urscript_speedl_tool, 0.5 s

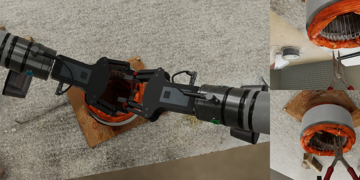R -9 546 128, -80 53 26, -29 3 -96, 35. L -17 567 131, 91 33 -25, 28 -4 96, 65. Camera 777, 0 97 23, 100 0 0

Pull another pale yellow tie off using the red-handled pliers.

speedl(in_tool([0.006, 0.001, 0.007, 0.00, 0.00, 0.00]), a=5) # right
rq_move(95) # right
speedl(in_tool([0.009, -0.002, 0.000, 0.00, 0.00, 0.00]), a=5) # left
rq_move(42) # left
